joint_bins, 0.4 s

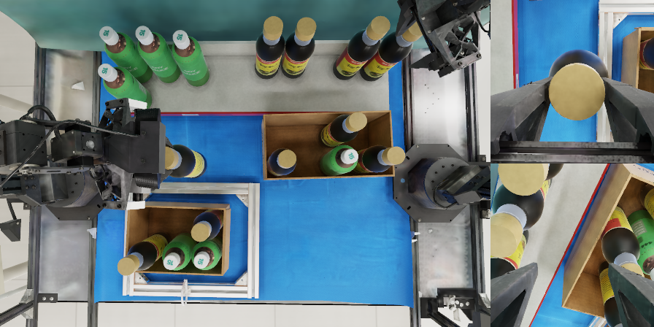R joints -51 -8 -6 1 104 106, 236 -272 337, 0 1 -100, -92 -39 0, 54. L joints 10 -22 6 -5 78 10, 40 143 365, 1 -47 -88, -100 0 -1, 35. Camera 3 2 870, 6 2 -100, 0 -100 -2

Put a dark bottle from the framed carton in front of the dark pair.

144 122 136 128 125 105 230 150 148 116 125 121 133 0
